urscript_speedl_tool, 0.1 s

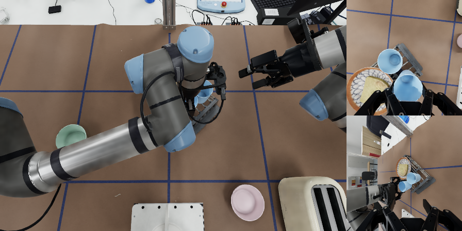R 217 486 288, -71 71 0, 71 71 -1, 87. L 51 625 279, 0 100 0, 8 0 -100, 77. Camera 791, 1 94 35, 100 -1 0

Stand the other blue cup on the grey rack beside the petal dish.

speedl(in_tool([0.000, 0.000, 0.000, 0.00, 0.00, 0.00]), a=5) # right
rq_move(0) # right
speedl(in_tool([-0.002, 0.002, 0.008, 0.00, 0.00, 0.00]), a=5) # left
rq_move(62) # left
